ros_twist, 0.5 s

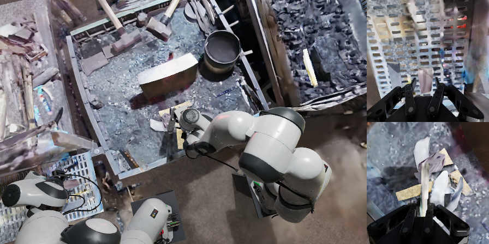R 379 33 79, 2 6 -100, 87 -49 -1, 23. L 239 640 239, 0 0 -100, 100 0 0, 61. Camera 198 92 1304, 18 -5 -98, -25 -97 0

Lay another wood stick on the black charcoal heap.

right_twist: {linear: {x: -0.001, y: 0.000, z: 0.038}, angular: {x: -0.10, y: 0.05, z: 0.01}}
right_gripper: {position: 0.000}
left_twist: {linear: {x: 0.000, y: 0.000, z: 0.000}, angular: {x: 0.00, y: 0.00, z: 0.00}}
left_gripper: {position: 0.061}
